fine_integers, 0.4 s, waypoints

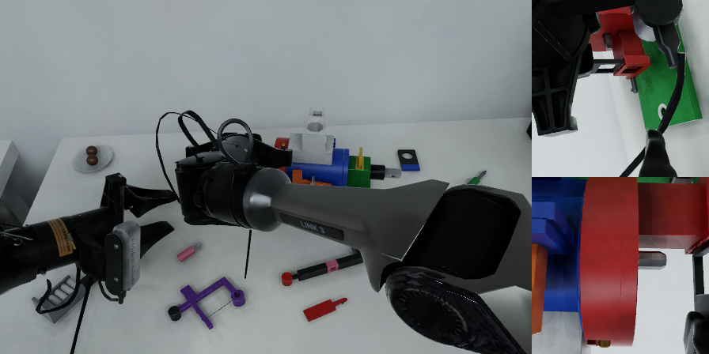R 483 69 105, 85 -14 -50, 15 99 -1, 4. L 380 185 78, 60 -71 -36, -32 20 -93, 43. Camera -12 20 547, 69 4 -72, 0 -100 -5
48311,6912,10455,1528,20933,-1056,432,37967,18469,7786,-9369,21620,-15420,4305

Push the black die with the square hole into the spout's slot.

48358,6839,9784,1664,20791,-1024,0,37980,18413,7788,-9389,21620,-15433,4368
